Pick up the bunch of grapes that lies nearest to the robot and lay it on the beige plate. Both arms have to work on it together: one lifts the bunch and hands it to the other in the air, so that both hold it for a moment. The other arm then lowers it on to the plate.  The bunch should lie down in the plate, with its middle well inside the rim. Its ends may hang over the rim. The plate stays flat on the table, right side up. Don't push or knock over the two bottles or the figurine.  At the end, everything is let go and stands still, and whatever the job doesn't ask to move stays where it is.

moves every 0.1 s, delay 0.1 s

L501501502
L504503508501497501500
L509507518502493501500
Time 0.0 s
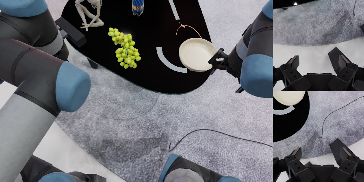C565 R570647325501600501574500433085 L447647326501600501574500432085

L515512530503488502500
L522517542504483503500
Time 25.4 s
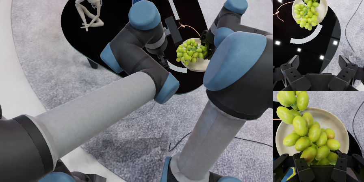C565 R582709395492600500522502402044 L526671364529593522531513406085

R500499500500500500540
R500499500500500500540
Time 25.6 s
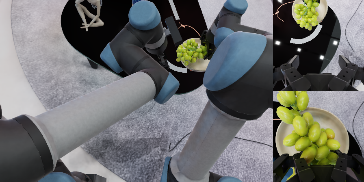C565 R582709395492600500522502402045 L526671364529593522531513406085

R501493500500500500540
R501487500500500500525
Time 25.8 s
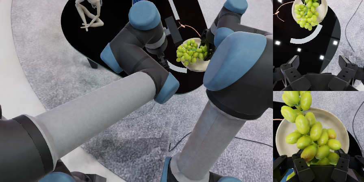C565 R582709395491600500522502402068 L526671364529593522531513406085

R502481501500500500510
R502477501
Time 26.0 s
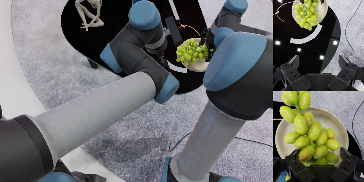C565 R581708395491600500522502402084 L526671364529593522531513406085

R503474502
R503473502
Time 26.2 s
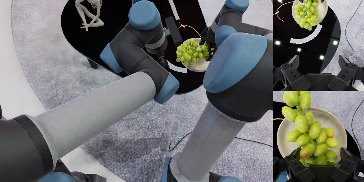C565 R581706395491600499522501402085 L526671364529593522531513406085

R504473502
R504472502
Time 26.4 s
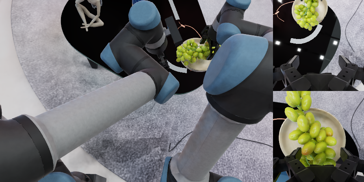C565 R582703395491600499522501402085 L526671364529593522531513406085

R504472502
R504471502
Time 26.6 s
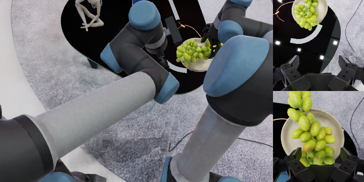C565 R582700395491600499522501402085 L526671364529593522531513406085

R504471502
R504472502
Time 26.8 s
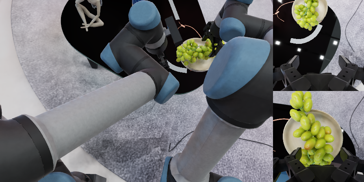C565 R582697395491600499522501402085 L526671364529593522531513406085

R503478502
R503484502
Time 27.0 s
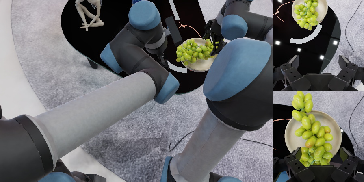C565 R582695395491600499522501402085 L526671364529593522531513406085

R502489502
R502492502
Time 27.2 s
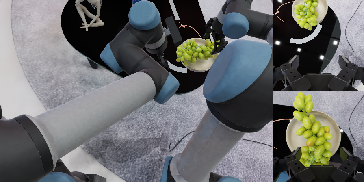C565 R583693395491600499522501402085 L526671364529593522531513406085

R502494502
R501497502
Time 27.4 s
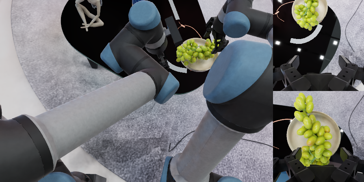C565 R583692395491600500522502402085 L526671364529593522531513406085

hold
hold
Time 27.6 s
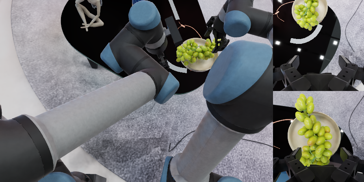C565 R583691395491600500522502402085 L526671364529593522531513406085

hold
hold
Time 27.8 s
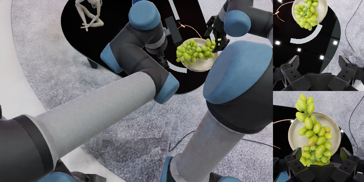C565 R583691396491600500522502402085 L526671364529593522531513406085

hold
hold
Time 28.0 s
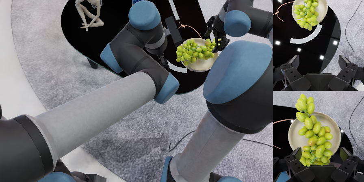C565 R583691396492600500522502402085 L526671364529593522531513406085

hold
R499502499
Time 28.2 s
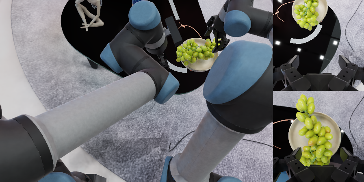C565 R583691396492600500522502402085 L526671364529593522531513406085

R499502499
R499502499
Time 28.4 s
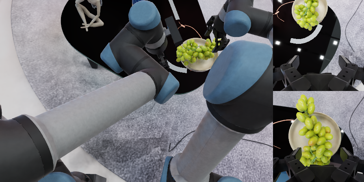C565 R583691396492600501522502402085 L526671364529593522531513406085

R499502499
hold
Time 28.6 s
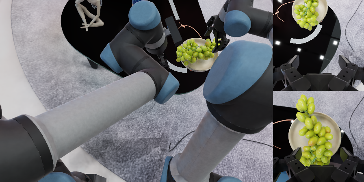C565 R583691396492600500522502402085 L526671364529593522531513406085

hold
hold
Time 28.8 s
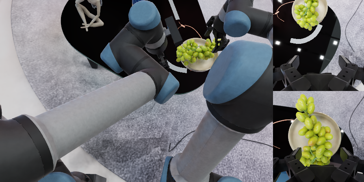C565 R583691396492600500522502402085 L526671364529593522531513406085

done
